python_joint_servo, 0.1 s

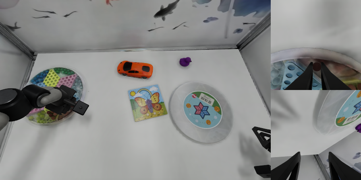R joints -38 91 -72 -95 -61 0 10, 377 -460 86, 69 7 -72, 39 80 46, 44. L joints -46 40 -54 -71 -29 -7 -68, 502 262 23, -1 -1 -100, -91 41 0, 12. Camera 350 -4 551, 39 -2 -92, -1 -100 1
right.servo_j([-0.661, 1.595, -1.257, -1.658, -1.064, -0.008, 0.179])
right.gripper.move(0.044)
left.servo_j([-0.802, 0.698, -0.939, -1.236, -0.498, -0.117, -1.184])
left.gripper.move(0.012)

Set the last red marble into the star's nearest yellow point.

right.gripper.move(0.045)
left.servo_j([-0.830, 0.726, -0.944, -1.277, -0.464, -0.106, -1.210])
left.gripper.move(0.009)
